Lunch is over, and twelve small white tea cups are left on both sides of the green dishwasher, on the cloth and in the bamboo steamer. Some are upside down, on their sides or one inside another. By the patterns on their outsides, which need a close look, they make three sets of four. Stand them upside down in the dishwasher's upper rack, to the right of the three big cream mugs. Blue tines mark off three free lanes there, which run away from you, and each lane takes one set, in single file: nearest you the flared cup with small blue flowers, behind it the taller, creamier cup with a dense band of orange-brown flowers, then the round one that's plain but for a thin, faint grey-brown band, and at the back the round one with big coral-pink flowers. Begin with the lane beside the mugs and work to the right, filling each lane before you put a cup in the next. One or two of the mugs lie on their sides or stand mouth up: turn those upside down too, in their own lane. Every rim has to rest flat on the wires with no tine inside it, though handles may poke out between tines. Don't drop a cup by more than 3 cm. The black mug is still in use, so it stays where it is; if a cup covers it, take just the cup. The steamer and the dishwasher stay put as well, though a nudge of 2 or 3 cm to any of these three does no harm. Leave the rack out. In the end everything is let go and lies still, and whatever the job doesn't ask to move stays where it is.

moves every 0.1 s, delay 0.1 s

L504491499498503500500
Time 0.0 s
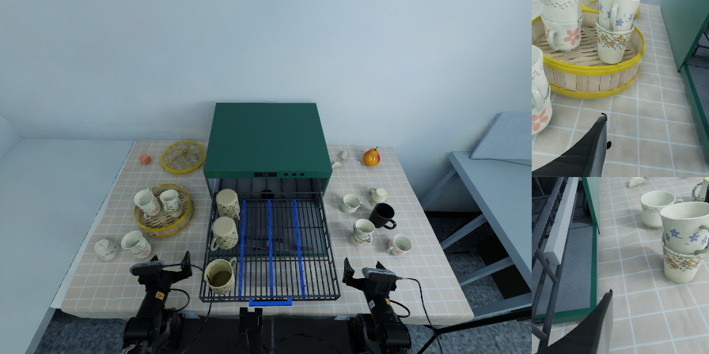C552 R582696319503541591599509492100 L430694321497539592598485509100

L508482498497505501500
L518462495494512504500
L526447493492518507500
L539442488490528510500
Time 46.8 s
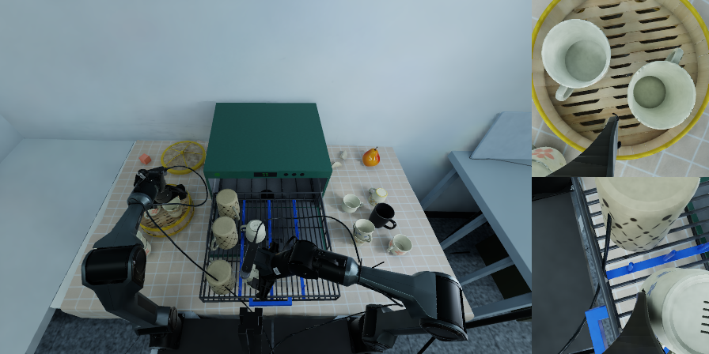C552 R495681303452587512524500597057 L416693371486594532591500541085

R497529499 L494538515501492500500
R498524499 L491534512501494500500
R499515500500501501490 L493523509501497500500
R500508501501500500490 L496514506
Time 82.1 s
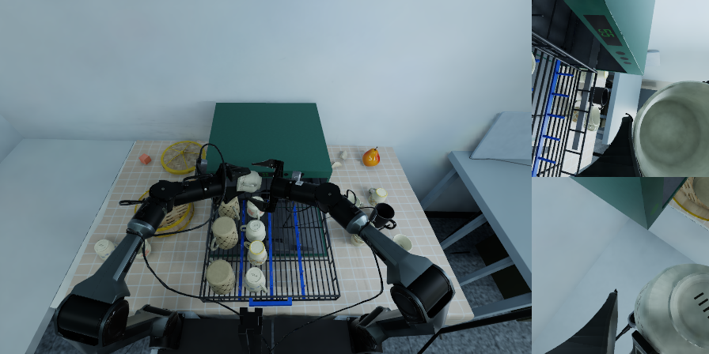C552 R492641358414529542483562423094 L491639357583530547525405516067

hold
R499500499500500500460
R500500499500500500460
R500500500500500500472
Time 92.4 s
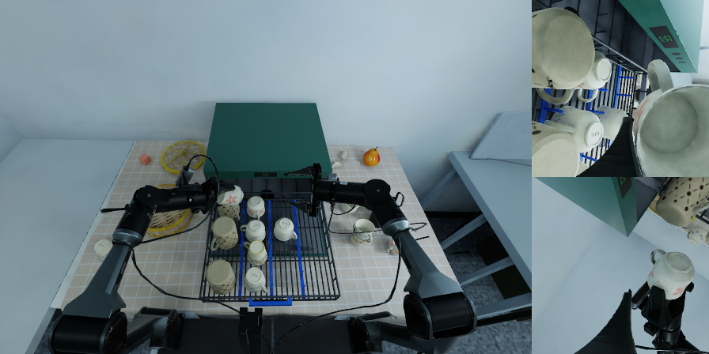C552 R519639353410531532489554416075 L483646352578546542545412512067

R501489499494500507500 L570471515494508477490
R500494498497499504500 L554481514494505483490
R499496497498499503500 L540486512495503487490
R499497497498499502500 L522486508498500492490
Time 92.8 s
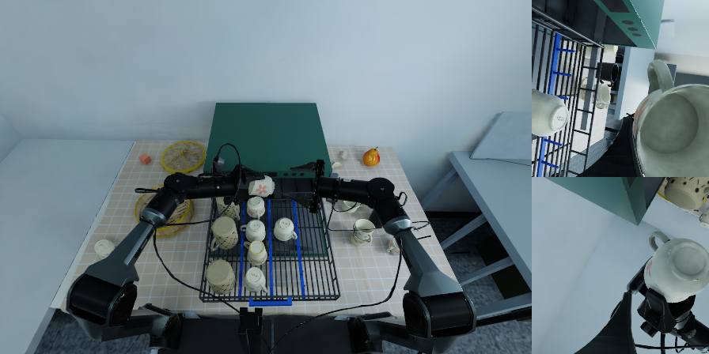C552 R519637354409528532485550415075 L503642356589534531531406516067

R500497497498498502500 L510487504500499494490
R500498498498499502500 L504487502501499496490
R500498498 L502488501502499496490
L502488501502499496490
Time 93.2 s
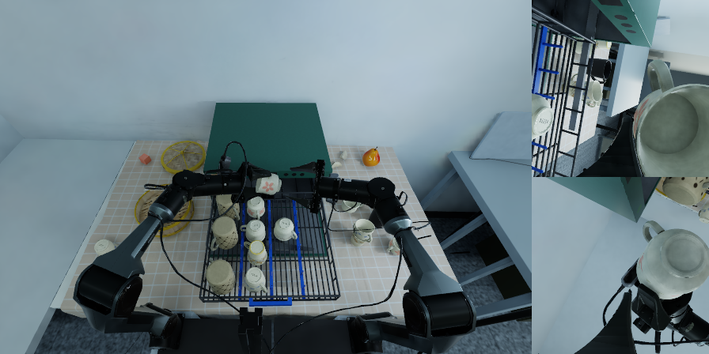C552 R519637353409527531485549414075 L505642357589533531529406518067

L501489500502499497490
L501491500502499498490
L501493499
L500494499
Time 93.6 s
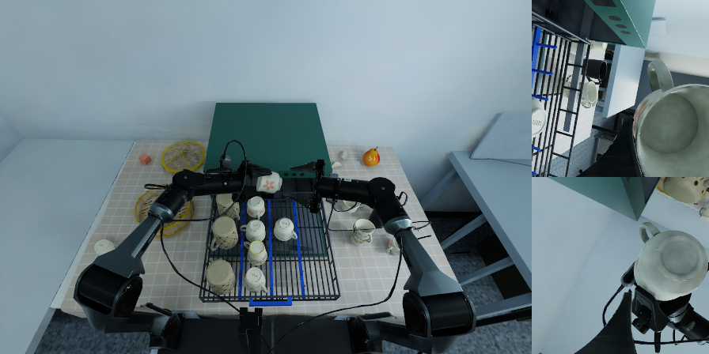C552 R519637353409526531485548414075 L506640357590531532526405518067

L500495499
L499497499
hold
hold
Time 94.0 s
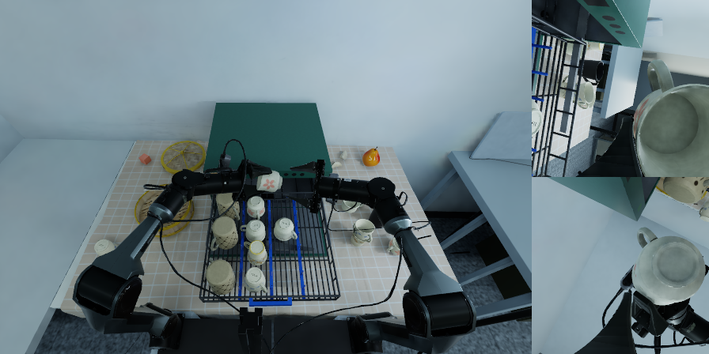C552 R519637353409526531485548414075 L506639357590530532526405517067

hold
hold
R492504503500499498518
R485507505501499497518
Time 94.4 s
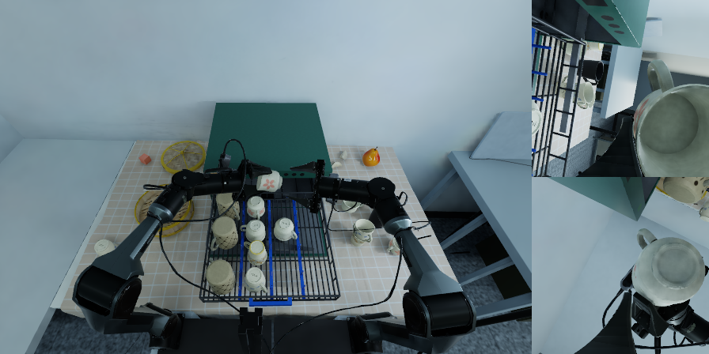C552 R519637353409526531485548414083 L506639357590530532526405517067

R473508509501499498509
R466507513
R467507514
R470506513
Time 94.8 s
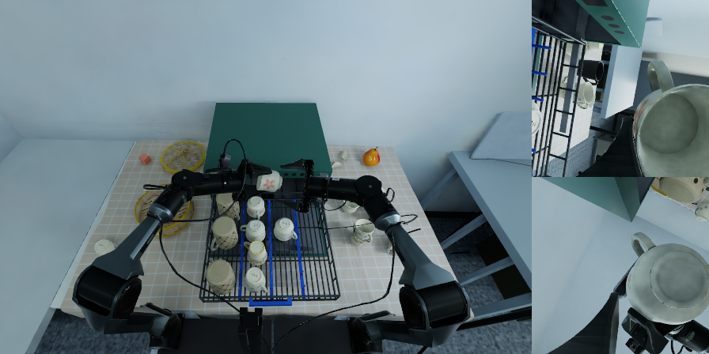C552 R510639355408528528488548413092 L506639357590530532526405517067

R481504510501501500500
R489501508
R495499505
R497498505
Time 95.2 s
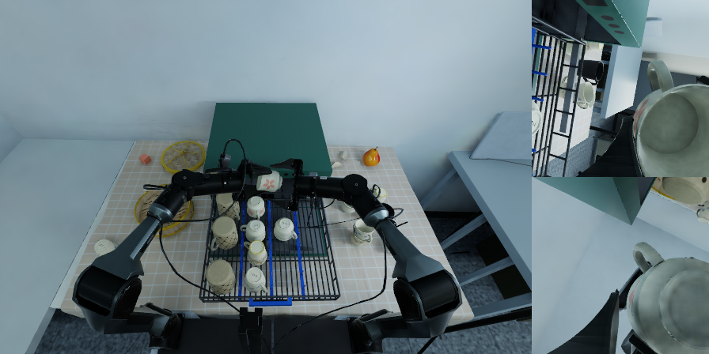C552 R505641356408528528488547413092 L506639357590530532526405517067

R498498504
R498498504
R498499503
R498500502
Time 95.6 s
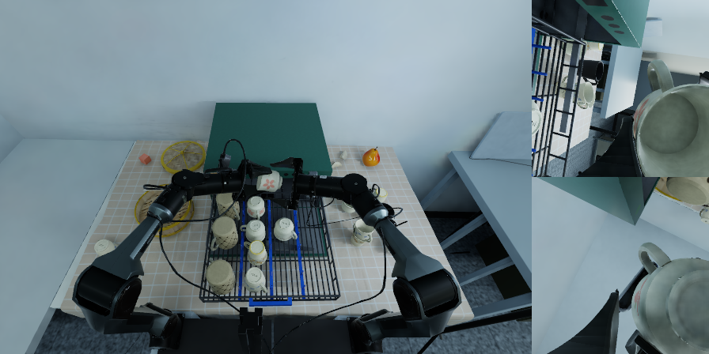C552 R505641357408528529487548413092 L506639357590530532526405517067

hold
hold
hold
R500500499500500500460
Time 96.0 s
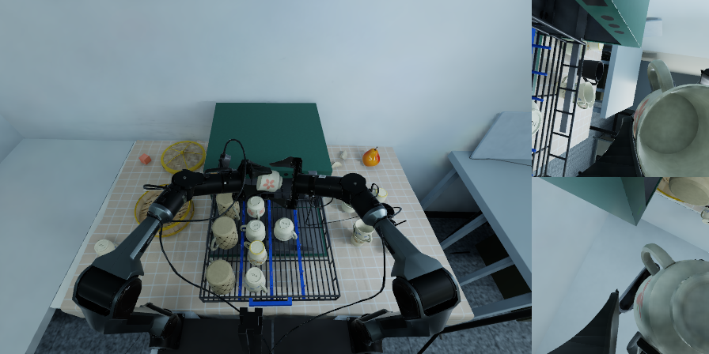C552 R505641358408528529487549414092 L506639357590530532526405517067

R500500500499500500460
R500500500499500500473
R500500499499500500488
R500500499499500500488
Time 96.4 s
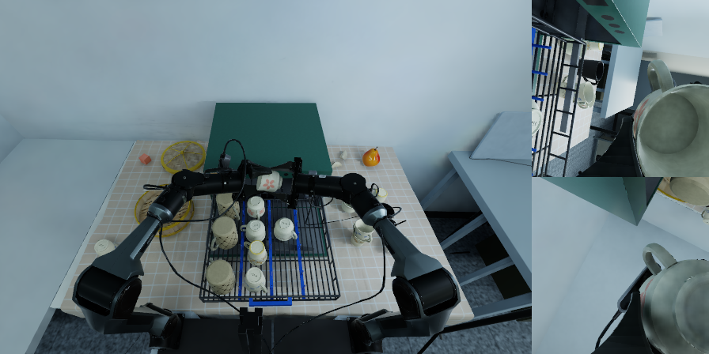C552 R505641358408528529487549414064 L506639357590530532526405517067

R500500499499500500488
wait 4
L500500500500500500522
L500500500500500500522
L500500500500500500515
hold
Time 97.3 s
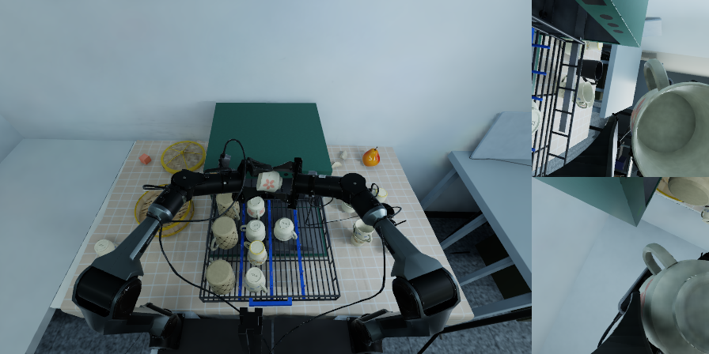C552 R505641358409528529486547413064 L506638357590530532525405516087

hold
hold
hold
L492500496
L483499491500501502500
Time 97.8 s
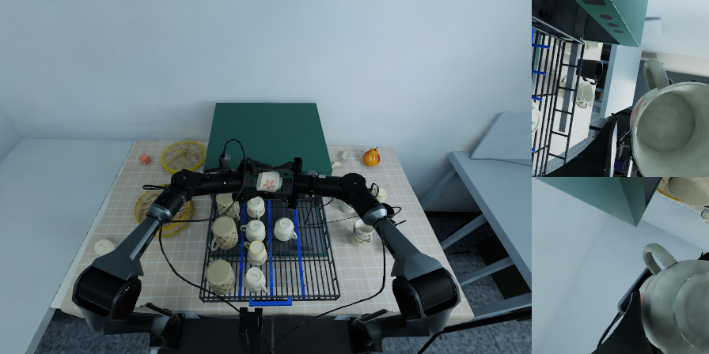C552 R505641358409528529487548413064 L505638357590530532525405516087

R500506496504496495490 L465498484500500504500
R499512492508493491490 L453499479499499506500
R500521490516489481490 L440511478496495512500
R501528489523486474490 L433523480493491517500
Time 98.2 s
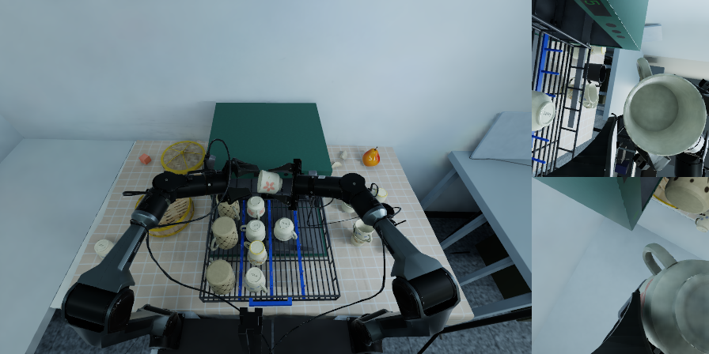C552 R505643357409532528493553415064 L493636353588532536528405516087

R505534495529484468490 L428537485489486521500
R509538501532484465490 L426545489486482522500
R513540507532483463490 L425549494483479522500
R516540510532483462490 L424549496482478521500
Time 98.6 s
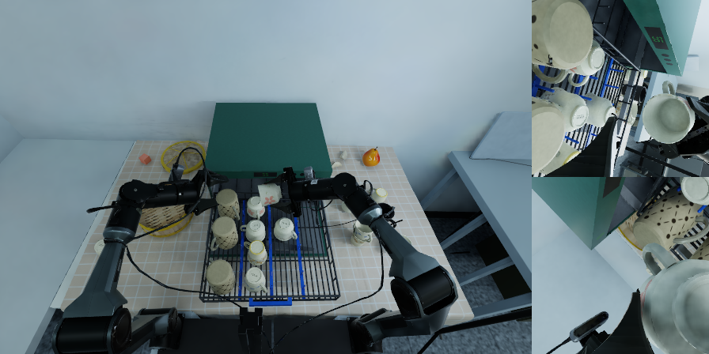C552 R506656354422558524535572440064 L467647350569556546545417533087

R519537516532482463490 L421550500481476519500
R521533519532481463490 L419551502481475518500
R522528523532480463490 L419549498481475517500
R521524525532479464490 L419547494480475516500
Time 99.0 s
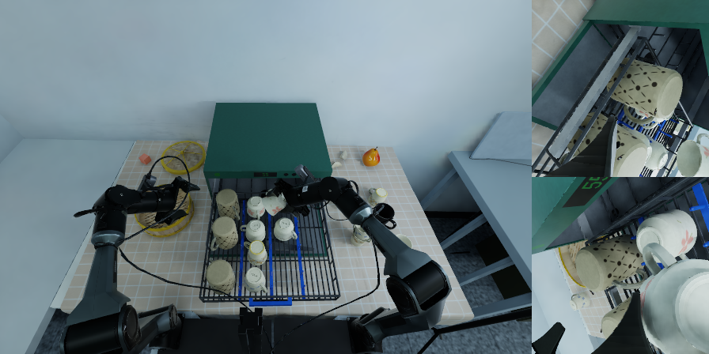C552 R513668357445578530574562474064 L442662351542576549548435559087

R519520527532477464490 L418543488481475516500
R517517528532476464490 L418541484481475516500
R513515527530475465490 L418539480481475516500
R510514526527475467490 L418538477481476515500
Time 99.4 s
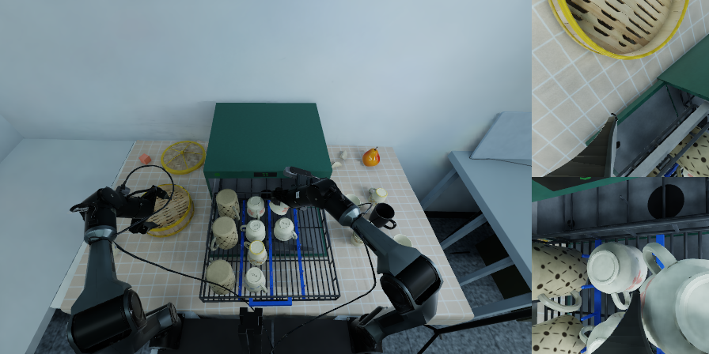C552 R518675363468584544595529513064 L416674348515590541539457581087

R506512520520480474490 L418537475482477515500
R502509515515485482490 L418535474483479515500
R501504509509491490490 L420536476483481515500
R500501506506495496490 L421538477483483515500
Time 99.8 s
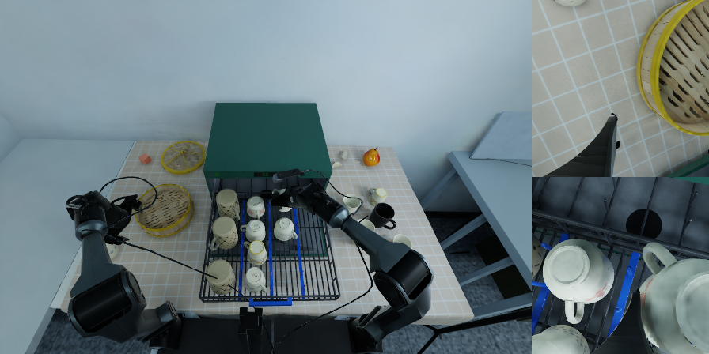C552 R519679368479583552594503534064 L390685340493597524523478595087

R500500504503498498490 L427538483485487514500
R500500504 L431538487487490513500
R500499504 L446531492490493511500
R500499504 L459524495493495508500
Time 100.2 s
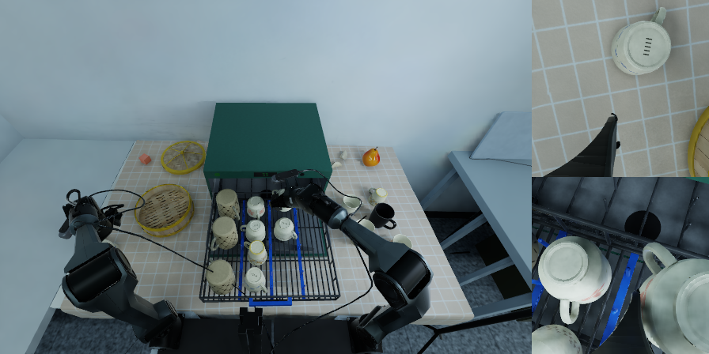C552 R520679368479582552593501535064 L370699336479597507513496599087

R500499503 L475512498496497506500
R499499502 L485505500499498504500
L492501500
L494500500
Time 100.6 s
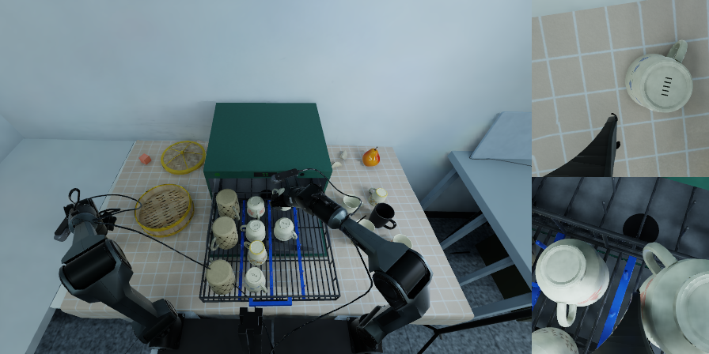C552 R520679369479582554593500536064 L365702335475597504511499599087

L495501500
L495501500
L496501500
L497500500
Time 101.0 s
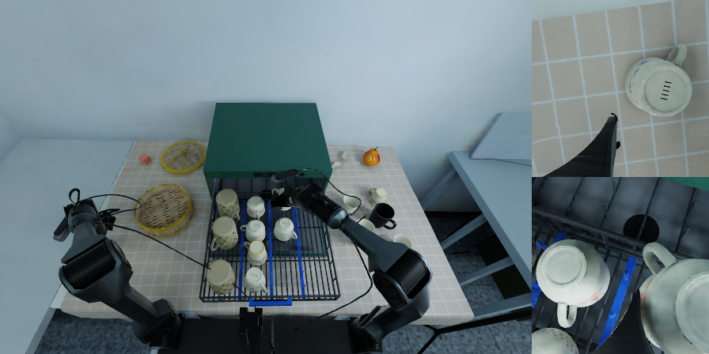C552 R519679369479582554593500536064 L364702335474596504510499599087

L498500500
hold
hold
hold
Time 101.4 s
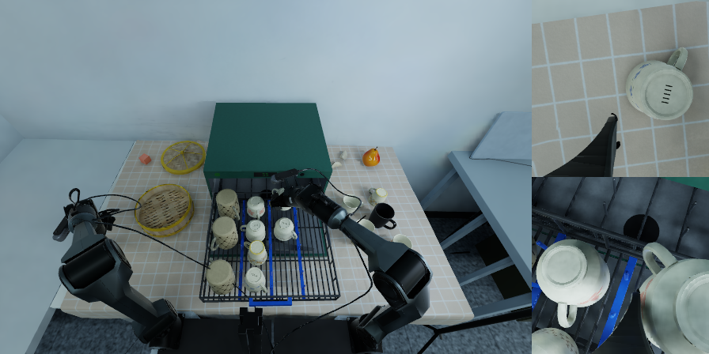C552 R519679369479582554593500536064 L363702335473596504510499600087

hold
R499507501 L499509499499500499500
R498514501 L498519498
R497523500 L493533499
R496530500 L491543499499501499500
R497528500 L491543498
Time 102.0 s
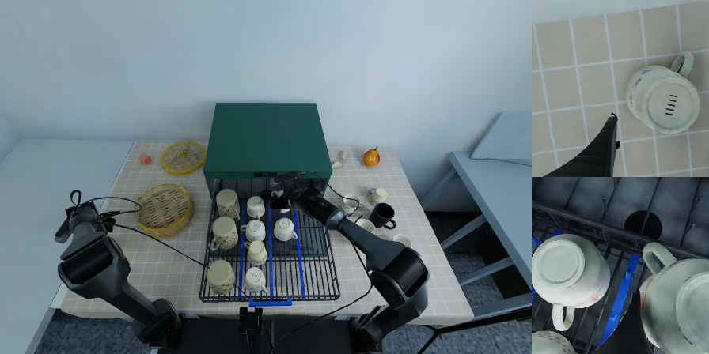C552 R519684369479582554593500536064 L361708336473596504510499600087

R498523501 L493538498
R499514501 L494524500
R499508501 L495514502500500500500
R500503500 L498507501
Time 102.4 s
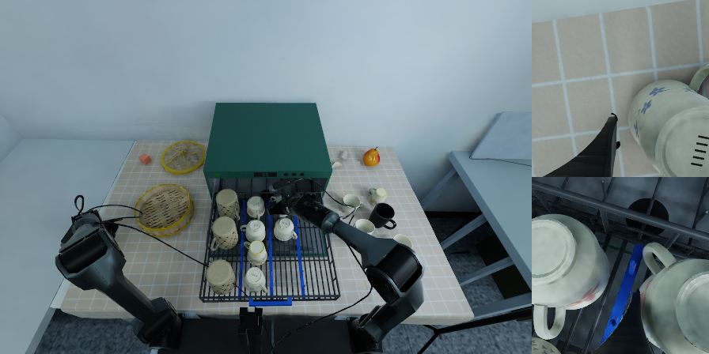C552 R518691369479582554593500536064 L358719336474597503511499599087

L499502501
hold
hold
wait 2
R500500500500500500514 L501500499500500500460
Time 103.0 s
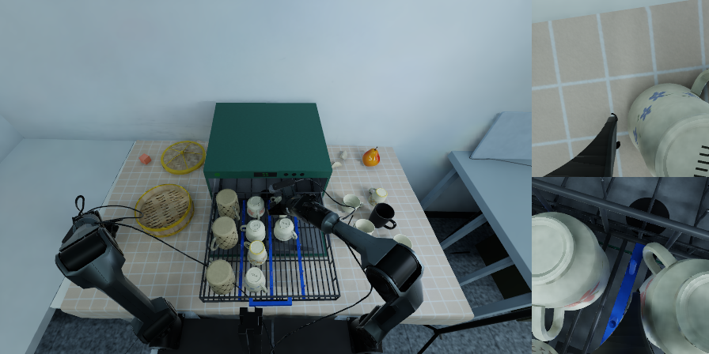C552 R518692369479582554593500536064 L358720336474596503510499599087

R500500500500500500512 L501500499500500500460
R500499500500500500508 L501500499500500500472
L501500500500500500487
L501500500500500500487
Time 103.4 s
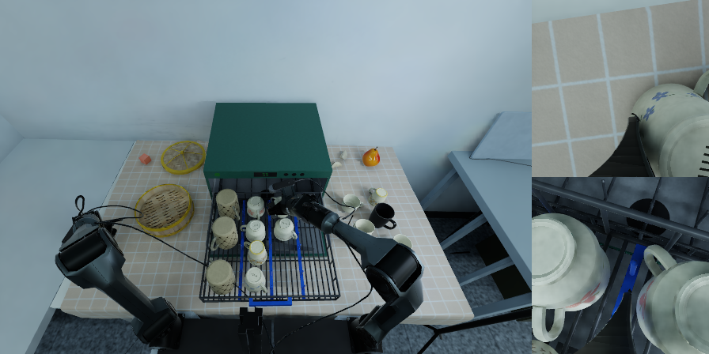C552 R518692369479581554593500536075 L358720336474596503510499599059

L501500500500500500487
R504492494499501501500 L501500500
R506484488 L501500500
R518471486499504501500 L502491500501500500490
R529462485498506500500 L503481500501499500490
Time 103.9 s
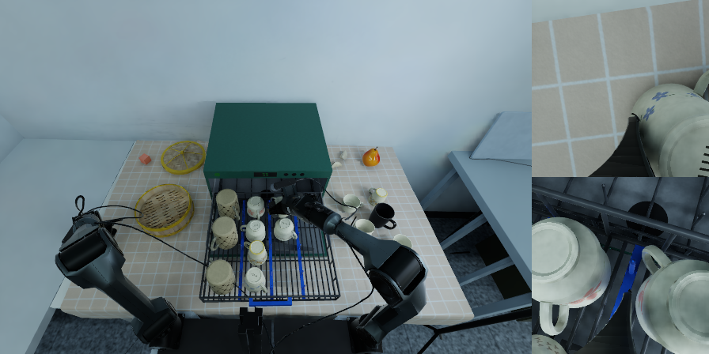C552 R519687367478581555594501535075 L358719336474596504510499599059

R548465489496509497500 L510466506502503500490
R562469494494512496500 L518454513502507501490
R574477502492516495500 L531444523502515502490
R579482508491517495500 L541439529503521503490
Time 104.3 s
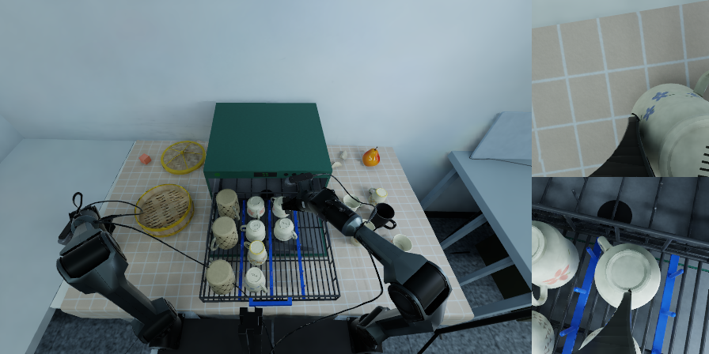C552 R536676365488584553597500523075 L362708339472596506516498599059

R580493516489518495500 L552439531503526503490
R580500521487518495500 L558441530504528503490
R578506524487517497500 L565446527503531502490
R577510526487516499500 L569449524503533502490
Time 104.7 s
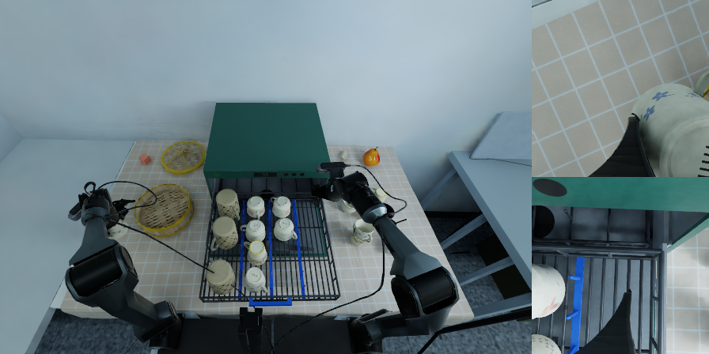C552 R563673371502589545600496502075 L379689348472594518545496589059

R577512528489514501500 L573453520503536502490
R576513530491513502500 L576456516503537502490
R576519530493512502500 L578460512502539502490
R575524529493511503500 L580464508502541502490
